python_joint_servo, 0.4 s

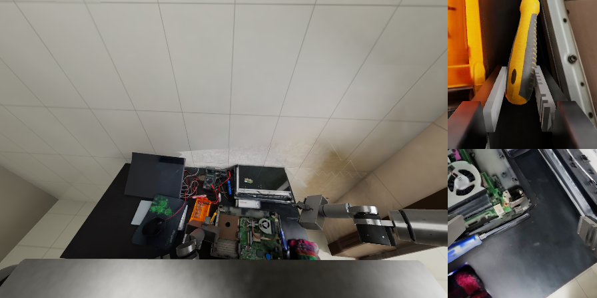R joints 151 -32 -24 111 29 -23 -147, 370 -345 123, 32 44 -84, 81 -58 0, 78. L joints -77 -109 151 -66 51 55 -63, 349 68 16, 54 -20 -82, -28 -96 5, 19. Torso joints 23. Base. Camera 80 1 841, 72 0 -70, 0 -100 1
right.servo_j([2.628, -0.556, -0.425, 1.929, 0.512, -0.399, -2.566])
right.gripper.move(0.078)
left.servo_j([-1.341, -1.907, 2.633, -1.155, 0.890, 0.957, -1.092])
left.gripper.move(0.019)
torso.move(0.023)
base.move(0.000, 0.000, 0.000)

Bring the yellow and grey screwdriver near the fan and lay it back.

left.servo_j([-1.339, -1.909, 2.640, -1.209, 0.874, 0.997, -1.054])
left.gripper.move(0.000)
base.move(0.000, 0.000, 0.001)
